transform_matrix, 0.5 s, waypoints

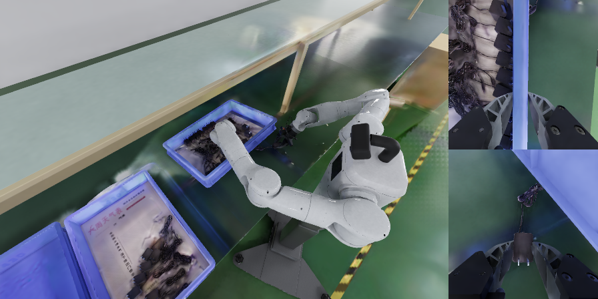R 295 -335 41, 43 27 -86, 61 -79 6, 32. L 506 -36 134, -10 -15 -98, -94 34 5, 23. Camera 286 514 999, 26 -55 -79, -91 -41 -1
right matrix: 0.663 0.613 0.430 0.295 0.556 -0.788 0.266 -0.335 0.502 0.063 -0.863 0.041; gripper: 0.032
left matrix: -0.327 -0.939 -0.103 0.506 -0.928 0.340 -0.150 -0.036 0.176 0.047 -0.983 0.134; gripper: 0.023

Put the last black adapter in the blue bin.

right matrix: 0.373 0.863 0.341 0.288 0.748 -0.497 0.439 -0.335 0.548 0.091 -0.831 0.052; gripper: 0.000
left matrix: -0.326 -0.940 -0.103 0.506 -0.929 0.339 -0.152 -0.036 0.177 0.047 -0.983 0.134; gripper: 0.000
